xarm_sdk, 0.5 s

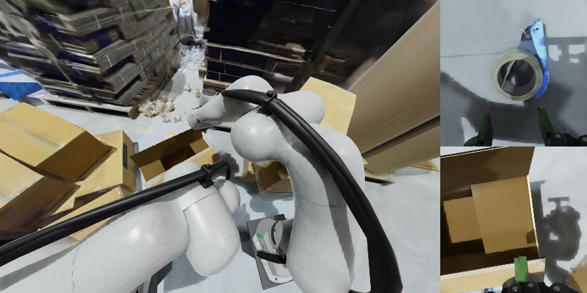R 666 -58 479, 13 5 -99, 44 -90 1, 0. L 166 -65 191, -5 8 -100, 48 -87 -10, 53. Camera 78 -4 1163, 54 -17 -82, -17 -98 9
right.set_servo_cartesian([665.5, -58.5, 479.2, 179.3, -8.2, 26.4])
right.set_gripper_position(0)
left.set_servo_cartesian([165.9, -64.7, 190.9, -174.4, 0.5, 29.2])
left.set_gripper_position(516)

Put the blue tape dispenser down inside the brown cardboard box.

right.set_servo_cartesian([665.7, -58.6, 479.3, 179.3, -8.2, 26.4])
left.set_servo_cartesian([142.2, -108.5, 137.2, -179.3, 0.4, 18.6])
left.set_gripper_position(510)
